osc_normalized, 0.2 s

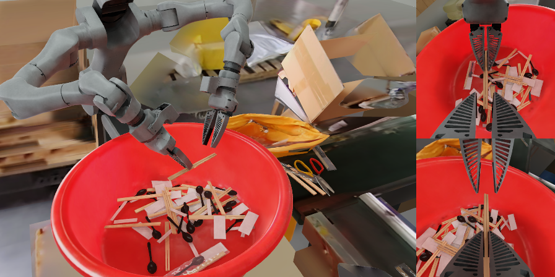R 561 -120 233, 22 52 -83, 97 0 26, 9. L 554 -16 270, 21 -57 -79, -97 1 -26, 34. Camera 1246 -651 927, -61 55 -56, 67 74 0

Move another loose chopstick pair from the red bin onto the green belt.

[0.000, 0.000, 0.000, 0.000, 0.000, 0.000, 0.93, 0.008, -0.023, -0.043, 0.000, 0.000, 0.000, 0.41]
